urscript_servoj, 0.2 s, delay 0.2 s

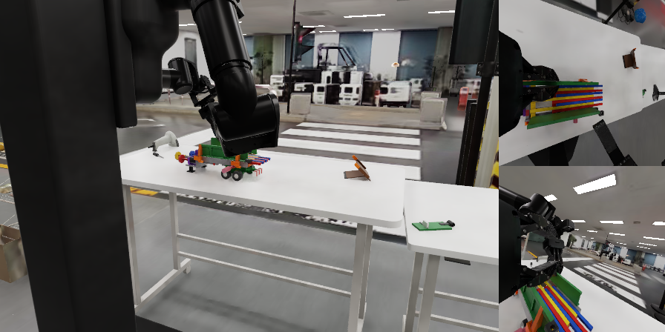R joints 18 -25 26 -118 -86 -7 0, 437 -64 241, 90 44 -4, 9 -25 -96, 59. L joints -55 17 -59 -63 -6 26 -69, 532 6 126, -4 -50 -87, -100 8 0, 9. Camera -728 -628 412, 89 37 -27, 39 -92 0
servoj([0.3178, -0.4349, 0.4501, -2.0599, -1.4971, -0.1135, 0.0048]) # right
rq_move(107) # right
servoj([-0.9540, 0.2923, -1.0240, -1.1036, -0.0975, 0.4545, -1.2101]) # left
rq_move(232) # left

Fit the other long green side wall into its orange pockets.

rq_move(105) # right
servoj([-0.9742, 0.2970, -1.0775, -1.0775, -0.0423, 0.4367, -1.1703]) # left
rq_move(255) # left
